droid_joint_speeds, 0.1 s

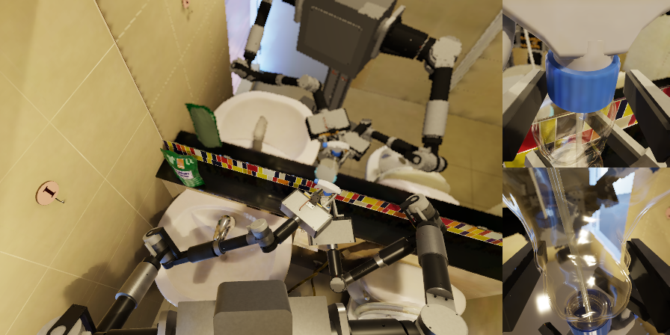R joints -33 66 -41 -111 124 -116 117, 443 -274 164, 97 3 22, -3 100 0, 42. L joints 33 104 155 87 -5 -50 130, 444 -273 206, 64 -75 -17, -74 -66 14, 41. Camera 29 -2 1153, 49 -1 -87, -4 -100 -1

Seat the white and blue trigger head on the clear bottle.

[0.00, 0.00, 0.00, 0.00, 0.00, 0.00, 0.00, 0.57, 0.14, 0.01, -0.08, -0.01, 0.02, 0.04, 0.12, 0.41]
